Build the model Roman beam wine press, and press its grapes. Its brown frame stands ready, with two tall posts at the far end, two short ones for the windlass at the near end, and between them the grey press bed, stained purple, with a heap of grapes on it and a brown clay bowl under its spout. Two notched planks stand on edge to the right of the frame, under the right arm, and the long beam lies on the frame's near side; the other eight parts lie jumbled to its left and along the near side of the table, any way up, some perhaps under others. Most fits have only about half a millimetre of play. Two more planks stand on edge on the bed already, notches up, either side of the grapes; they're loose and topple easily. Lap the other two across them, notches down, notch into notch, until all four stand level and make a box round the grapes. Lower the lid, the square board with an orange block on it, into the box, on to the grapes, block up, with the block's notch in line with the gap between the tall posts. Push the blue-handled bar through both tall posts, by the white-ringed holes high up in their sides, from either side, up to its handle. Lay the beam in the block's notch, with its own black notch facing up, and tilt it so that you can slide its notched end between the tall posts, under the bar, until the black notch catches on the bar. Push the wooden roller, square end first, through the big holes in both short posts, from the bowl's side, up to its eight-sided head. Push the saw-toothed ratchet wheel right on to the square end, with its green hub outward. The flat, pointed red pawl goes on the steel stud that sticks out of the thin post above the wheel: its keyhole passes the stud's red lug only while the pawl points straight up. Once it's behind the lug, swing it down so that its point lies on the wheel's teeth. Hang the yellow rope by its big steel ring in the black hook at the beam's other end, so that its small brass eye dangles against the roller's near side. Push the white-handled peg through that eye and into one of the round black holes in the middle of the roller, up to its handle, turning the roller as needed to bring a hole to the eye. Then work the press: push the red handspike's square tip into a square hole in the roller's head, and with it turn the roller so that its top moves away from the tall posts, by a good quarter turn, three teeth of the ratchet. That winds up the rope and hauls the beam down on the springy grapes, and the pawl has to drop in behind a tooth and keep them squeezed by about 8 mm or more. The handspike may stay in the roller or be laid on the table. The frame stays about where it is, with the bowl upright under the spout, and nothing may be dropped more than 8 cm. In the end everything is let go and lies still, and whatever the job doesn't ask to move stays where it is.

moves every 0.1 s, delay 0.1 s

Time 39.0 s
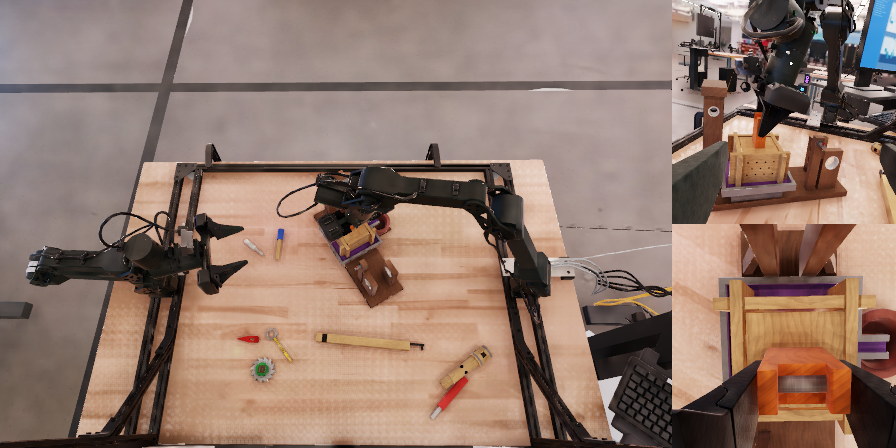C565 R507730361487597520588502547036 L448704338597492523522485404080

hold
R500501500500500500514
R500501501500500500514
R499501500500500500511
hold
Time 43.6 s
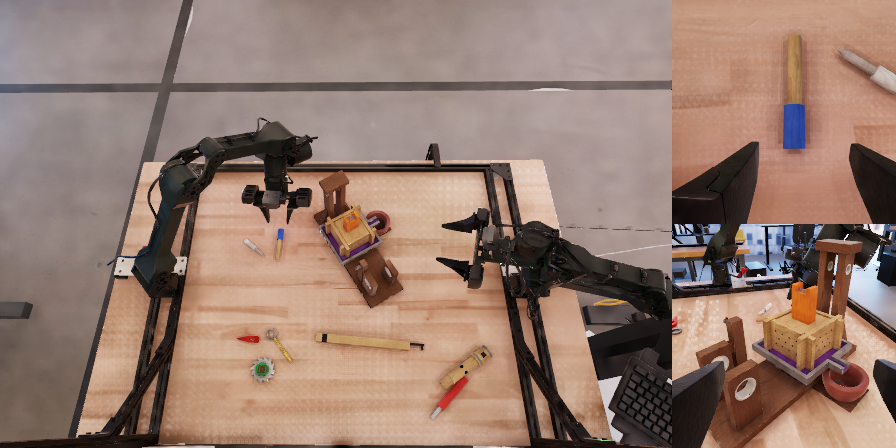C565 R555717343405522523525504597078 L458750370494585447400498508047

hold
hold
hold
hold
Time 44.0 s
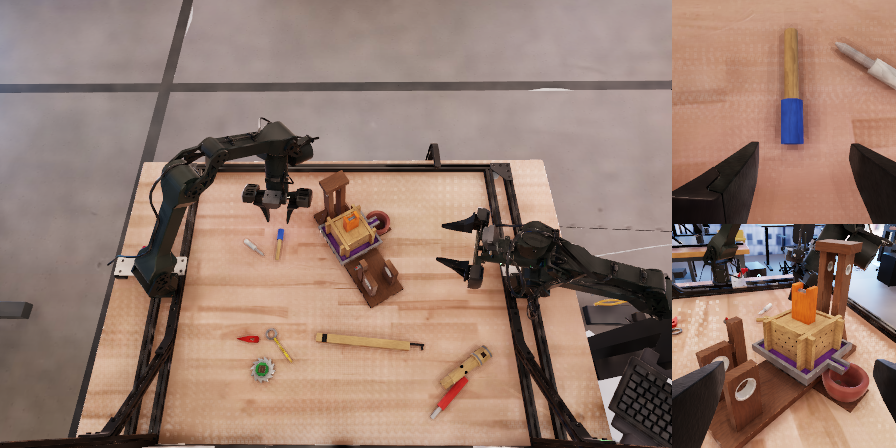C565 R555717343405522523525504597078 L458750370495584447400498507047

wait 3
L501506497501500500494
L502513493501499499494
L503518491
L502518490
L500514492
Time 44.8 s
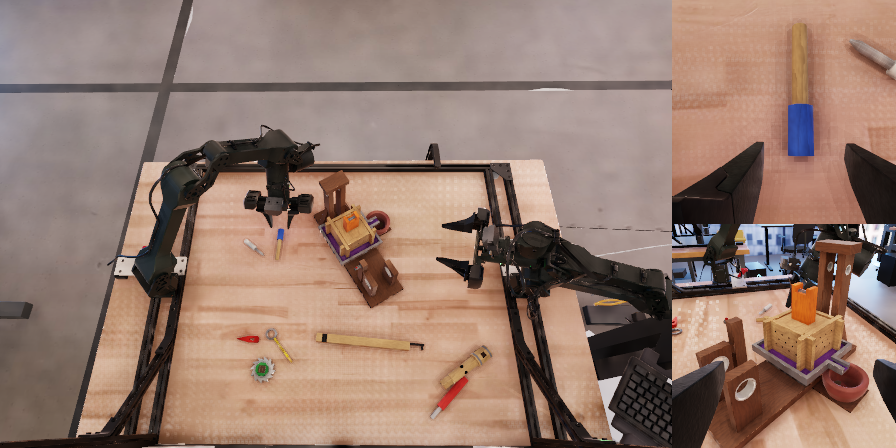C565 R555717343405522523525504597078 L459756367496585448400499506042

L500512493
L500508496
L500507496
L499504497
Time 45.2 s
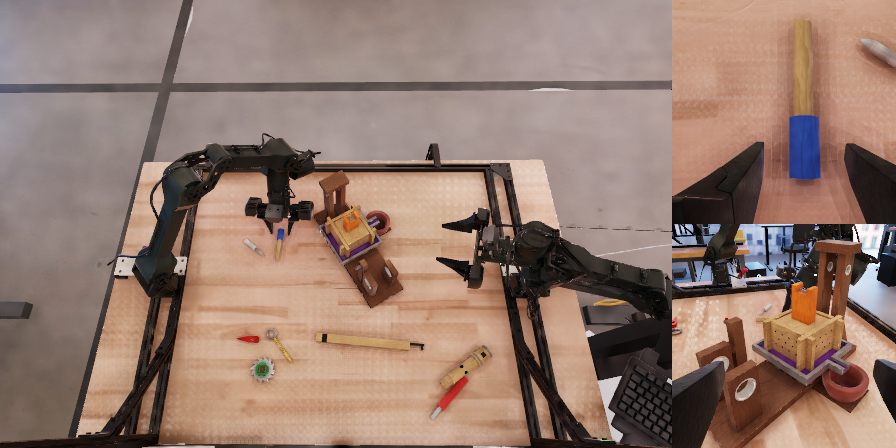C565 R555717343405522523525504597078 L459759365496585448400499506042

L500502499
L499501500501500500465
L500500500501500500465
L500500499500500500478
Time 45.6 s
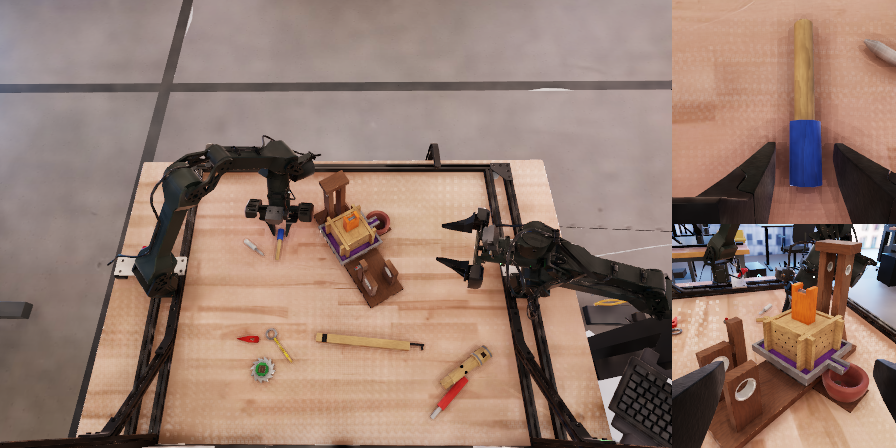C565 R555717343405522523525504597078 L459760365496585448400499506016

L501499500500500500492
L500501500500500500492
L500500500500500500492
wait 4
L499492500
L500483500
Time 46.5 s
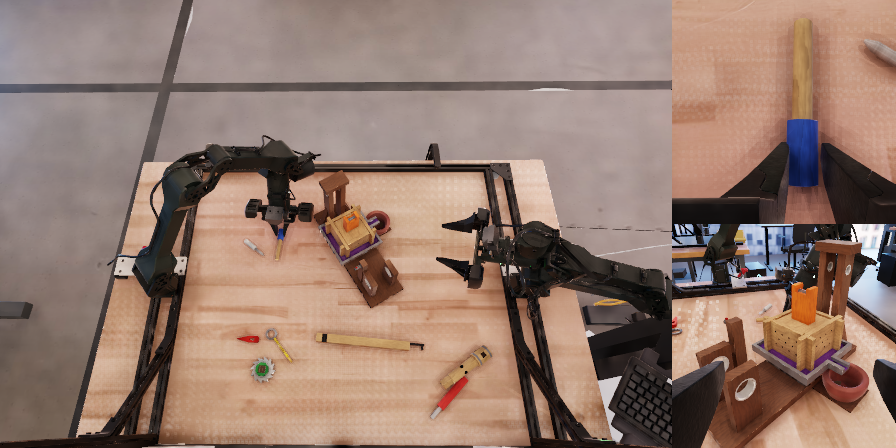C565 R555717343405522523525504597078 L459759365496585448400499506016

L500480501
L500481500
L500490500
L500496500
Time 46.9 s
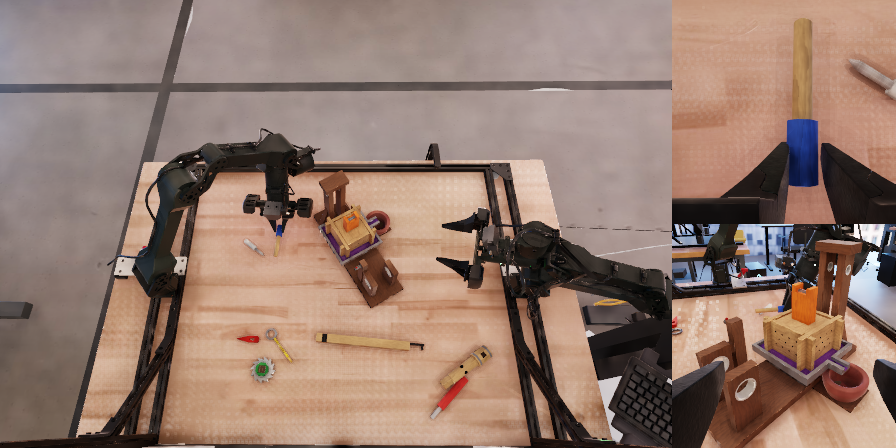C565 R555717343405522523525504597078 L459752365496585448400499506016

hold
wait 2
L502496499500492500490
L503492498500484500490
L504486497499472500490
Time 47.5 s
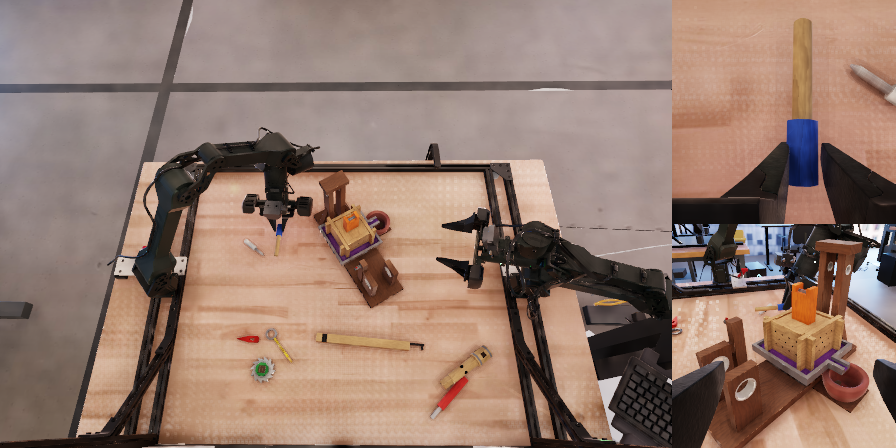C565 R555717343405522523525504597078 L459751365501585448400499496016

L505482497499465500490
L507480497499461499490
L507480496499461499490
L506480496499461500490
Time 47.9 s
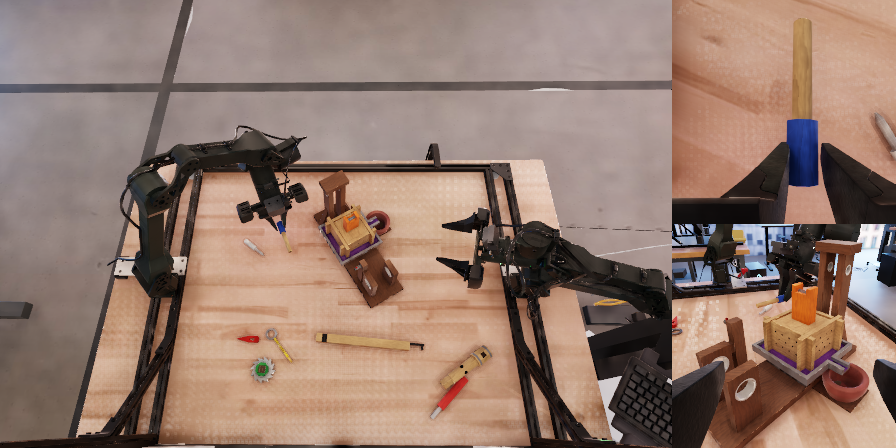C565 R555717343405522523525504597078 L462743364526585455415498447016

L506480497500461500490
L507480497500461500490
L506479497499461499490
L505480498499461499490
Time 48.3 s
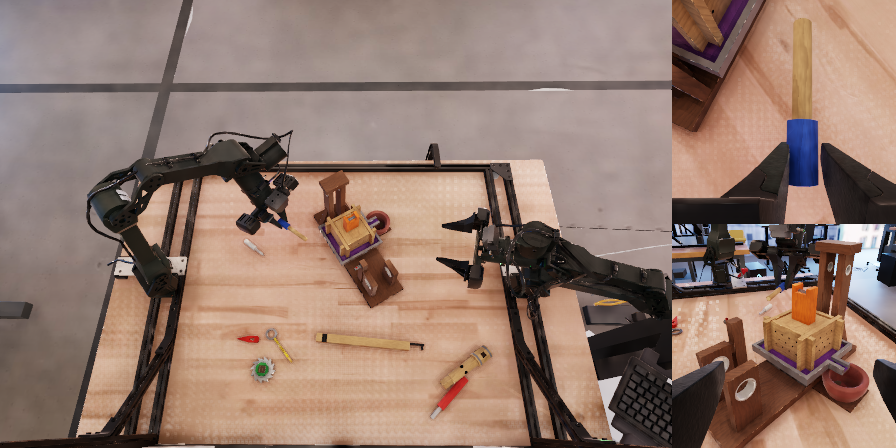C565 R555717343405522523525504597078 L465735363545586475455498411016

L505480498499461500490
L506480498500460500490
L505479498500460500490
L504481499500461499490
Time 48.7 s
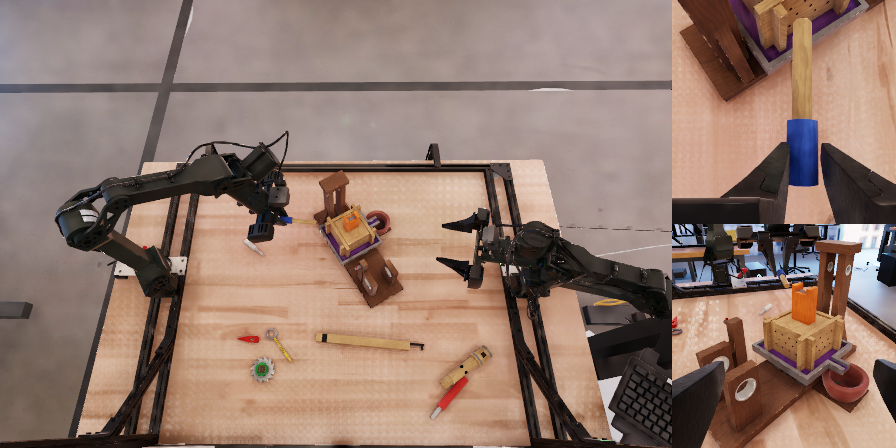C565 R555717343405522523525504597078 L467727363550586503508498400016

L504481499500462499490
L505484500500470499490
L506487501500477500490
L511492506500487500490
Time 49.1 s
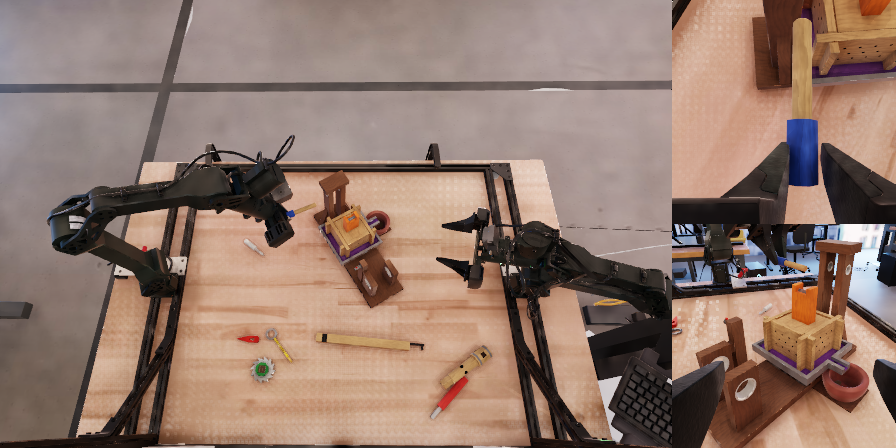C565 R555717343405522523525504597078 L468721363545586524549499413016

L515498508500495500490
L510498507
L502499502
hold
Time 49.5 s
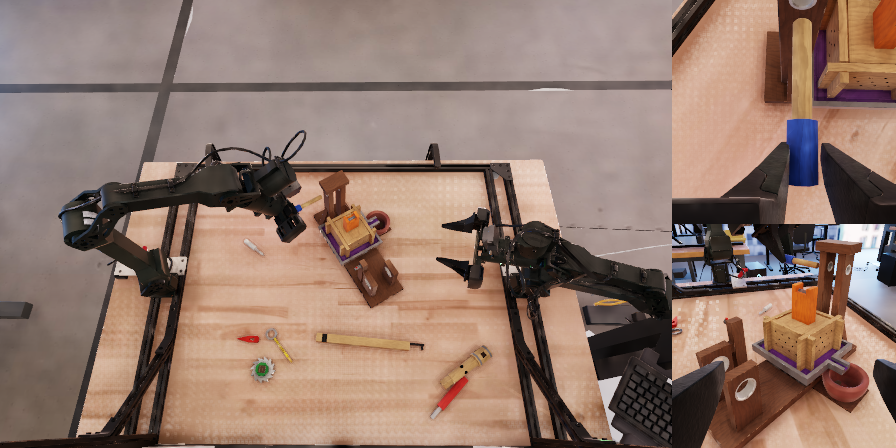C565 R555717343405522523525504597078 L472720366543586527554500416016

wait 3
L502500501
L503500502
L503499502
L504499502
L504499502
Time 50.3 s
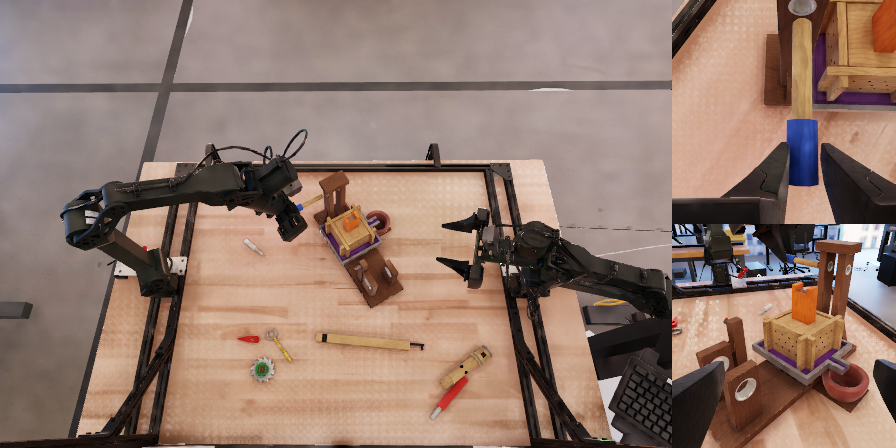C565 R555717343405522523525504597078 L473720366543586527553500415016

L504498502
L503500503
L504500503
L504500502
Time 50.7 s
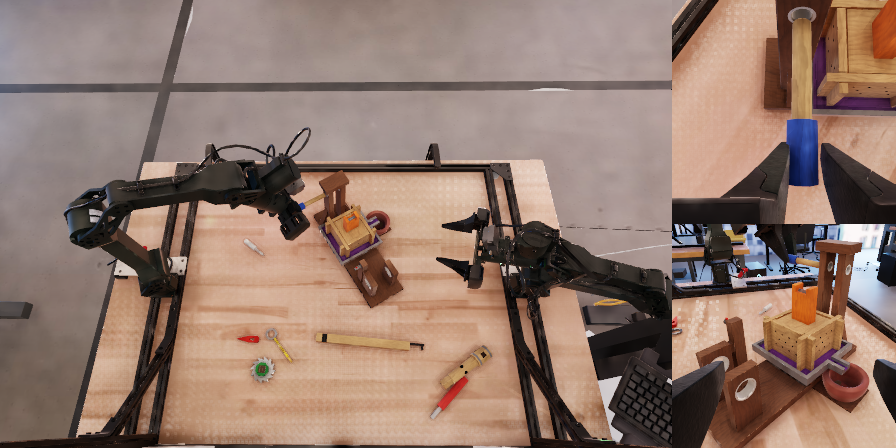C565 R555717343405522523525504597078 L474720367543586527553500416016

L504499502
L504500502
L504499503
L505500503
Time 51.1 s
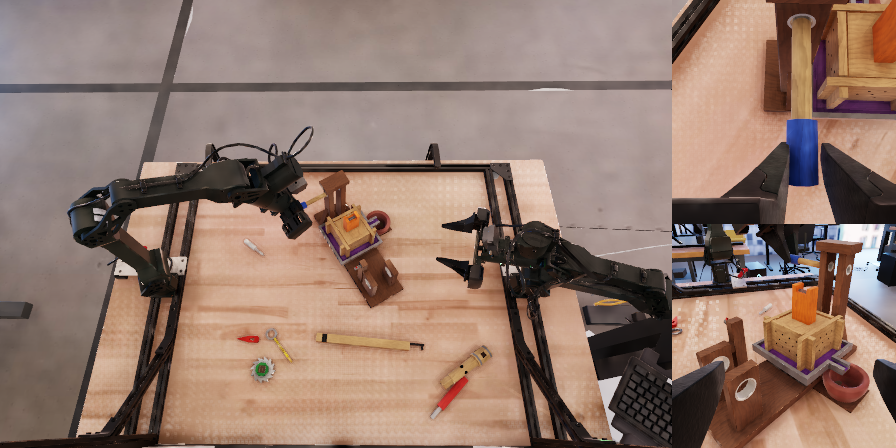C565 R555717343405522523525505597078 L475719368543586527553500416016

L505500503
L506501503
L504500502
L504499503
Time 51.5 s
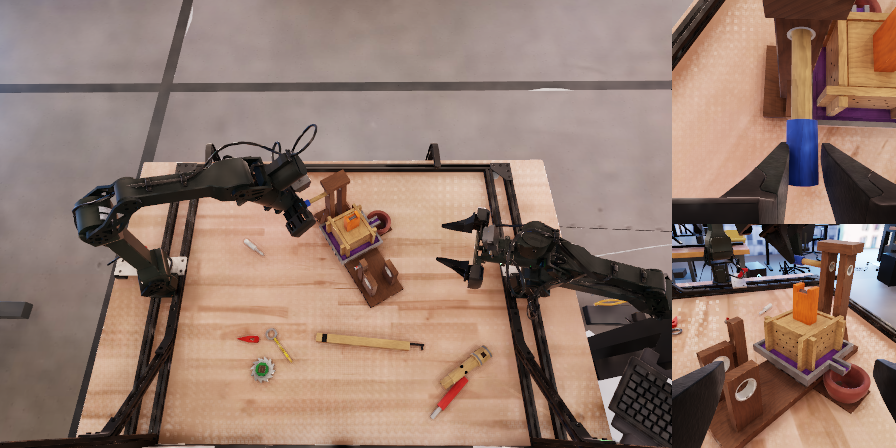C565 R555717343405522523525505597078 L478719369543586527554500416016

L504500503
L504501502
L504500503
L504501503
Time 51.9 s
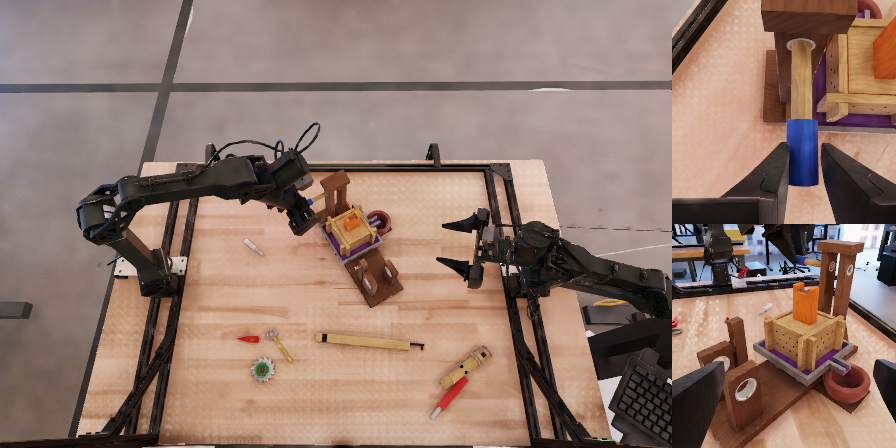C565 R555717343405522523525505597078 L479719370543586527554500416016

L505500502
L505500503
L504499503
L504500502
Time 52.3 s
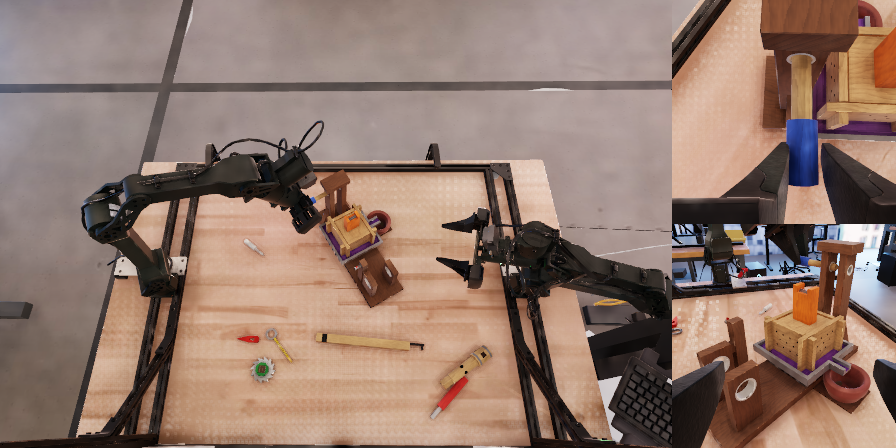C565 R555717343405522523525505597078 L481719371543586527554500416016

L505500502
L505499503
L503499502
L503500501
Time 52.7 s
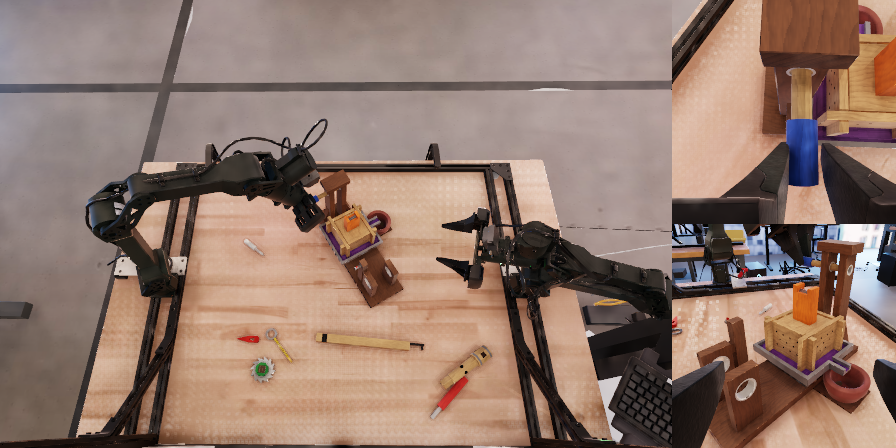C565 R555717343405522523525505597078 L482719372543586527554500416016

L504500502
L505500503
L503500502
L503500502
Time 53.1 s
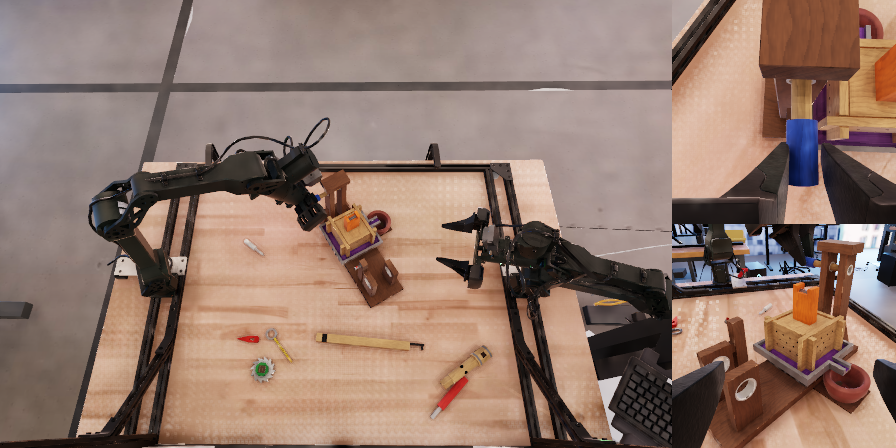C565 R555717343405522523525505597078 L483719372543586527554500416016

L504501502
L506500502
L500500500
L500500500
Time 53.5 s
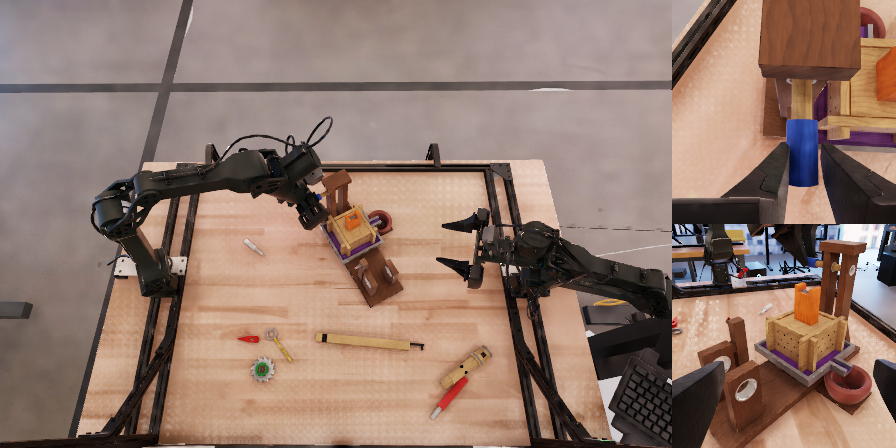C565 R555717343405522523525505597078 L484720373543586527553500415016

hold
hold
hold
L500500500501502502490
L498500502502504504490
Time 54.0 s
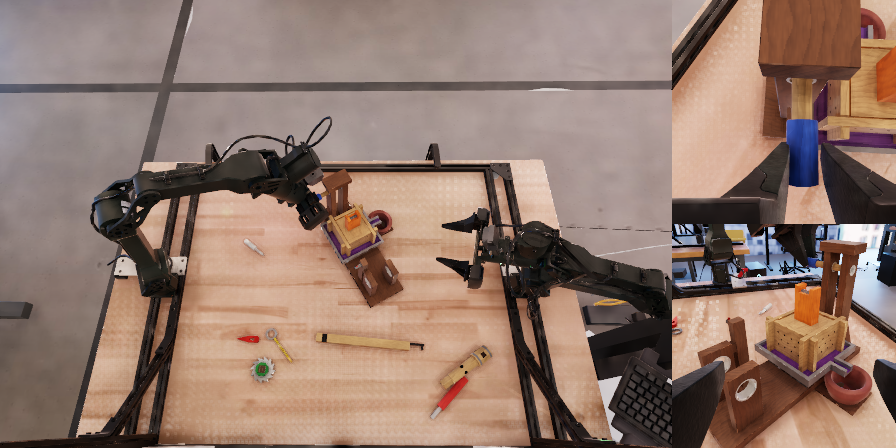C565 R555717343405522523525505597078 L484720373542586527553500415016

L500499501502503504490
L501501501501502503490
L502501501
L503501502
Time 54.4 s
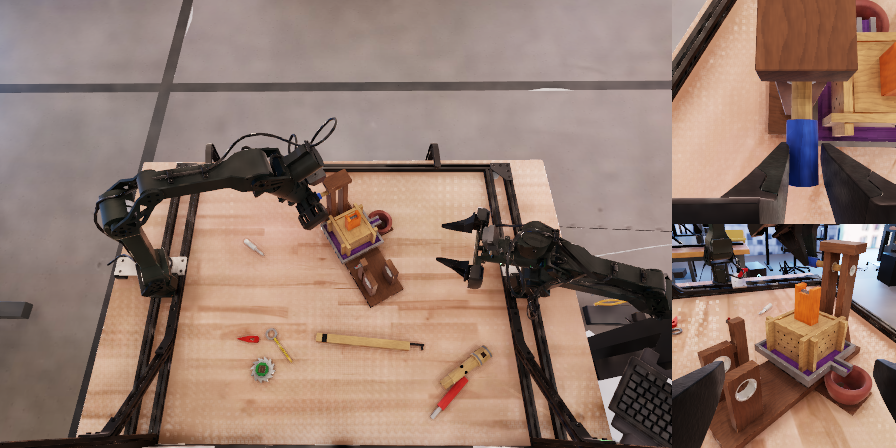C565 R555717343405522523525505597078 L484719374540588527550504414016

L504501502
L504500502
L504500502
L505499501
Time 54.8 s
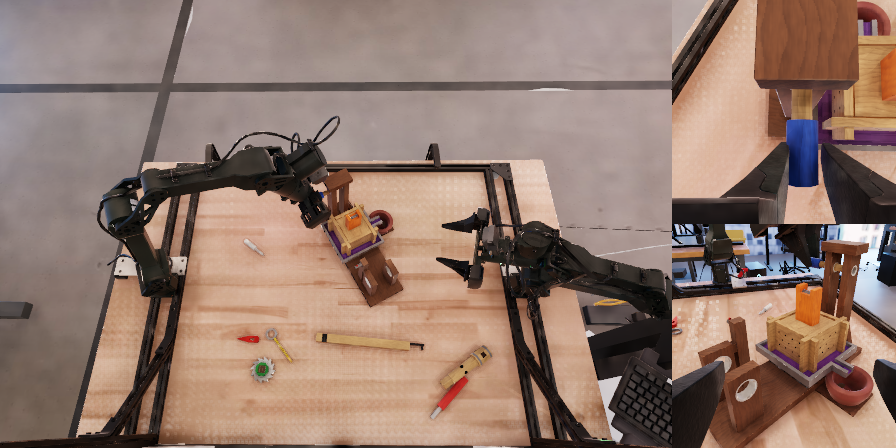C565 R555717343405522523525505597078 L486720375540588527550504414016

L504500502
L503500502
L504500502
L505500501
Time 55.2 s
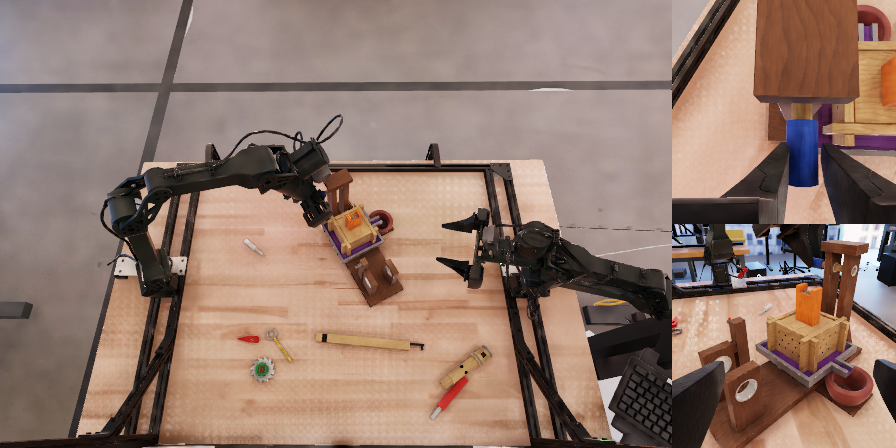C565 R555717343405522523525505597078 L487720375540588527550504413016

L505500502
L504500502
L504499501
hold
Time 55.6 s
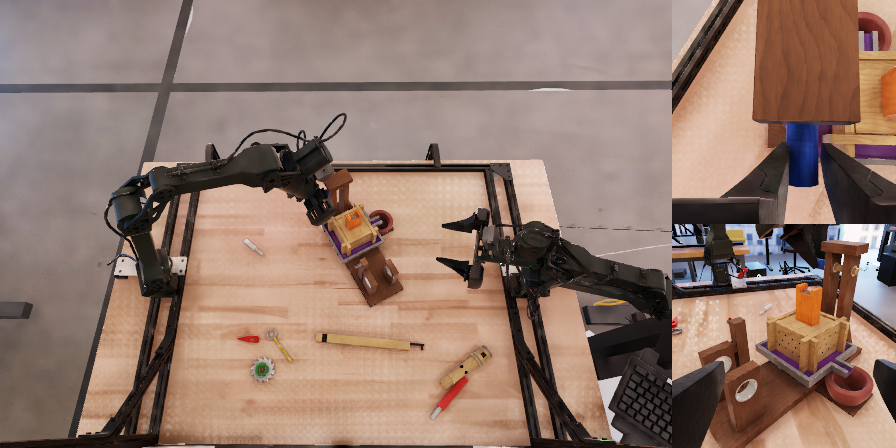C565 R555717343405522523525505597078 L489720376540588527550504414016

hold
hold
hold
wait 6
L499500500500500500514
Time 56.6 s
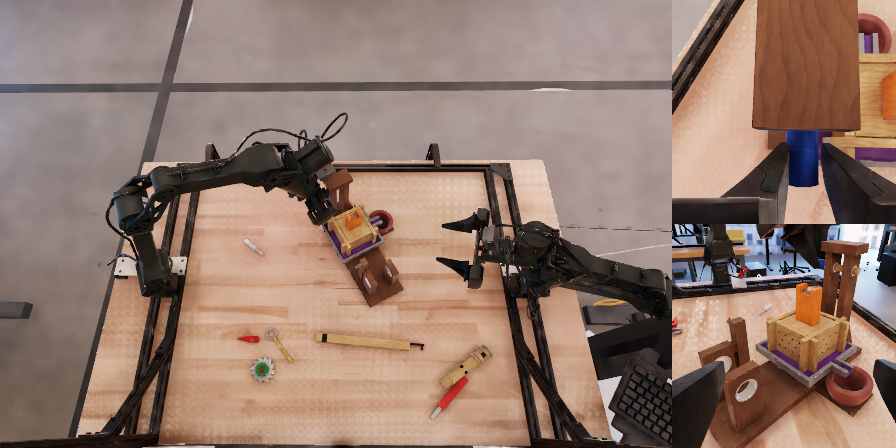C565 R555717343405522523525505597078 L489720376540588527550504414016

L500500500500500500514
L500501500500500500511
hold
hold
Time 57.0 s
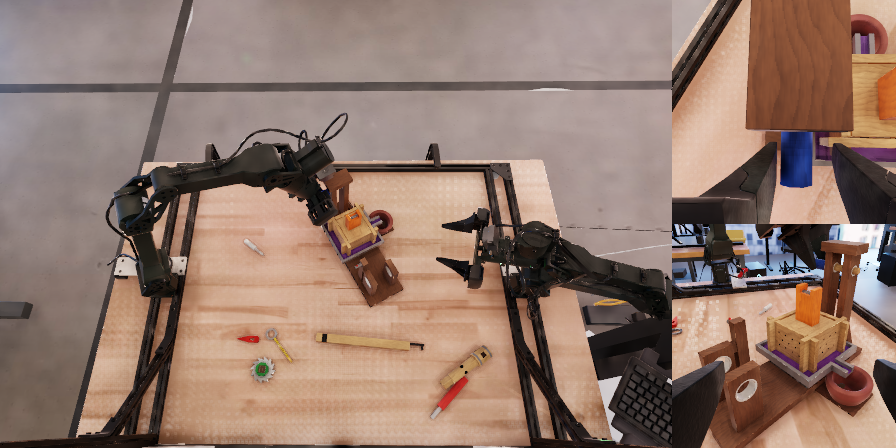C565 R555717343405522523525505597078 L489720376540588526550503413028

hold
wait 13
R496503494500499498472 L496493498
R493508488499499494472 L493486496
R489510481499499491482 L488479491501500498540
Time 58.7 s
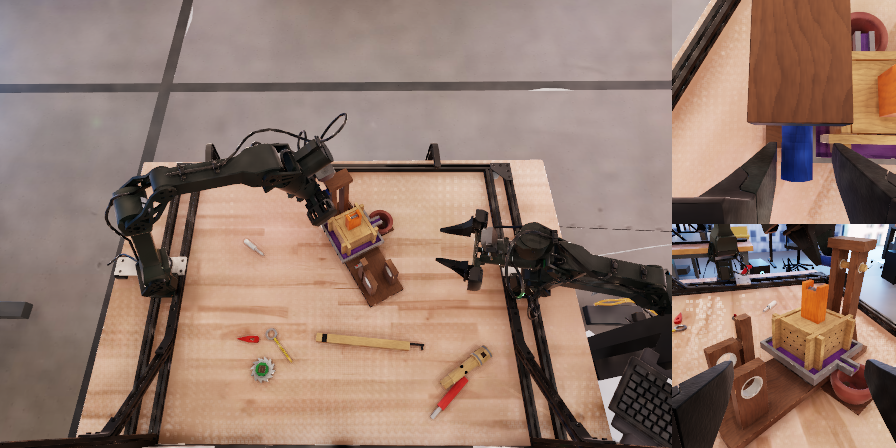C565 R554718340406525522523504597053 L488717375540588526549504413028

R487512477498499489500 L484477489502501495540
R485515475498498488500 L482487482503503489539
R485515475498498488500 L482496477504505485520
R484516473498498488500 L482501474505507482508
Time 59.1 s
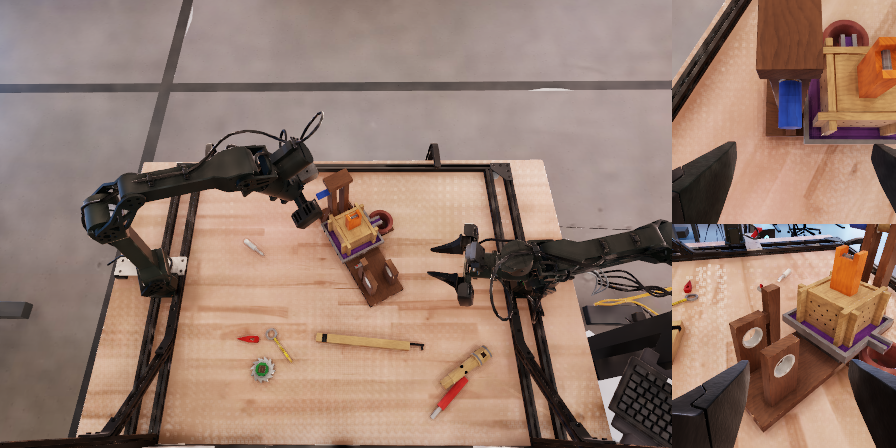C565 R549724330411541518521503598051 L481712369552580529547501412078

R484515472498499488500 L481500473506507481500
R483517470497498486500 L479501471506507480500
R482518469497498485500 L478502469506508479500
R481518466497497485500 L476501468507508477500
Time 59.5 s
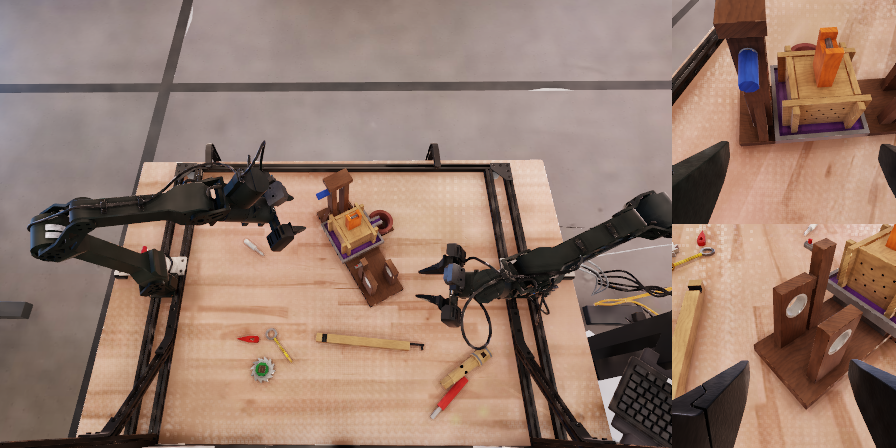C565 R542732318421559514519502598051 L473712357575560529537498407079

R481520464497497484500 L476501466507509476500
R479522462497497482500 L478501468507508477500
R478522461497497482500 L479501472506507480500
R480520464497497484500 L484499479505505484500
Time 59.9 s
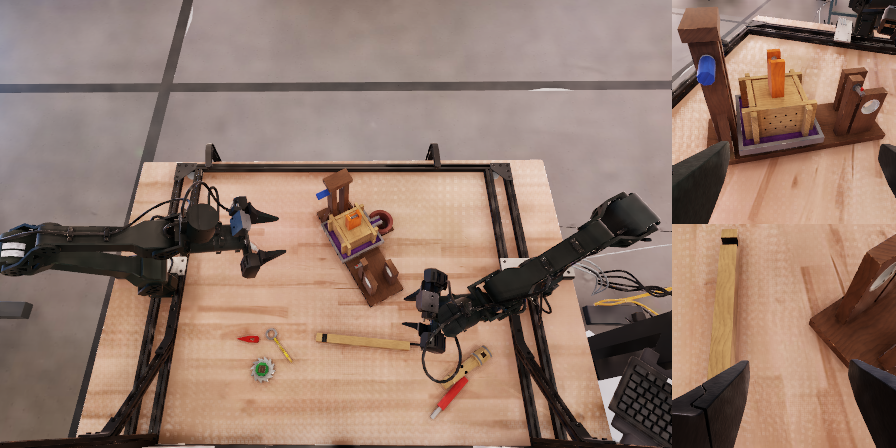C565 R535740303437577509515501599051 L465712344592531523525497403079

R482517468497497485500 L487499484504504488500
R486513474497498488500 L493499491502502493500
R490511480498498491500 L498500497
R495506489499499495500
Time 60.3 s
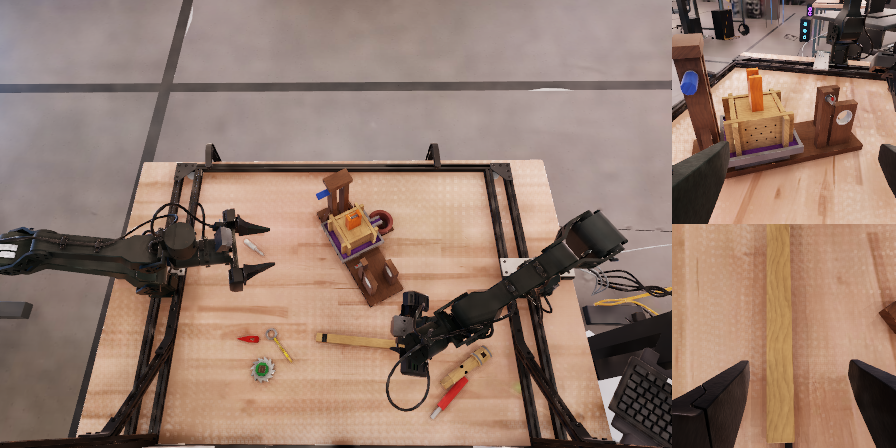C565 R529746293451587504513503599051 L462711340596520521521498402079

R498501496
hold
hold
hold
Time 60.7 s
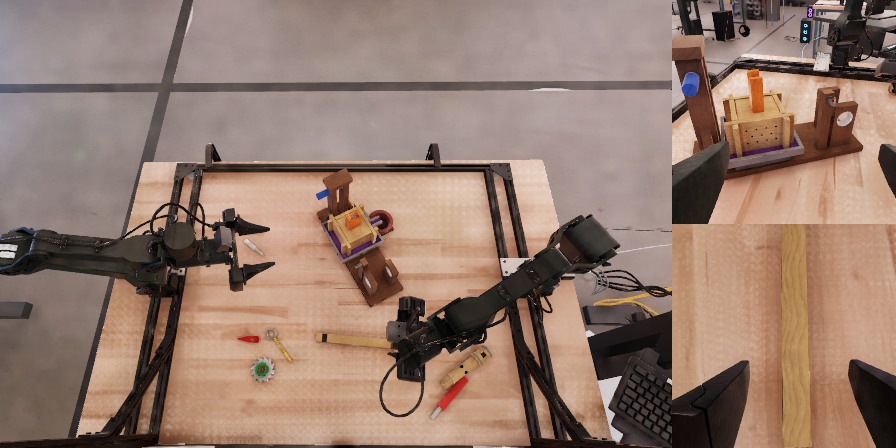C565 R529747292453588504512503599051 L462711340596520521522498402079

R495509500500500501493
R490518501500500500493
R487525502
R486526501
R487521501
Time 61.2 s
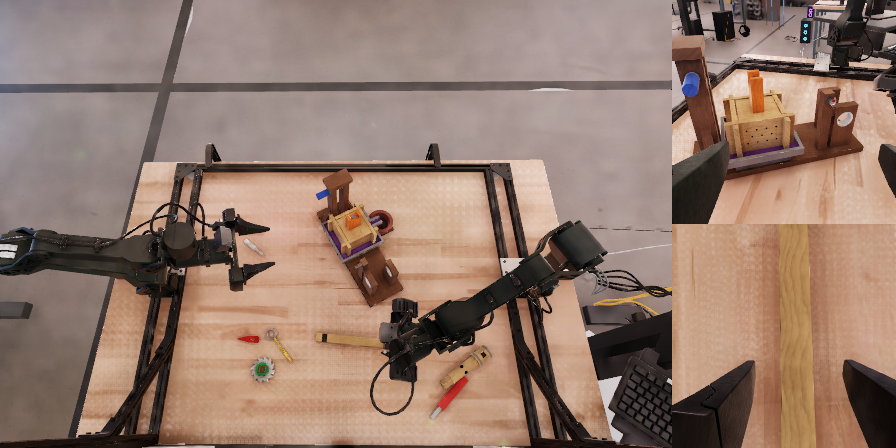C565 R524755292453588504513503599045 L462711340596520521522498402079

R490516501
R493510500
R495508500
R498504500
